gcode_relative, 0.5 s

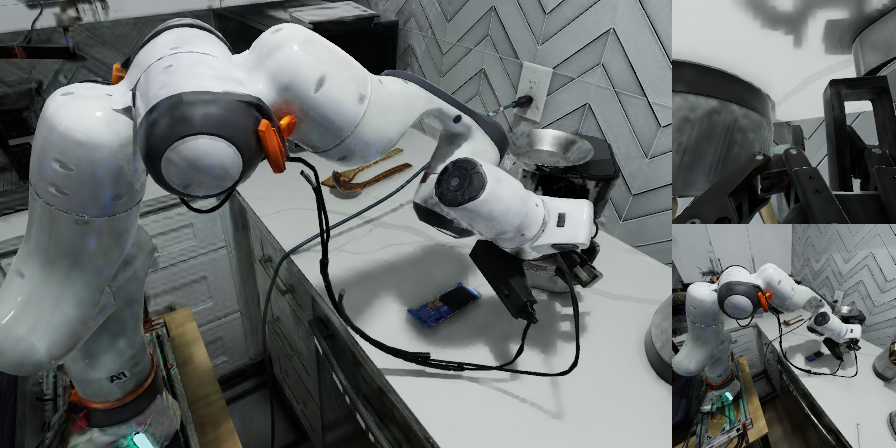R 730 -253 105, 76 -18 -62, 26 96 5, 33. Camera 112 -554 602, 37 73 -58, 88 -47 -2

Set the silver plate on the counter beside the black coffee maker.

G91 G1 X-70.9 Y10.0 Z45.7 A-9.3 B5.5 C7.4 S32.5
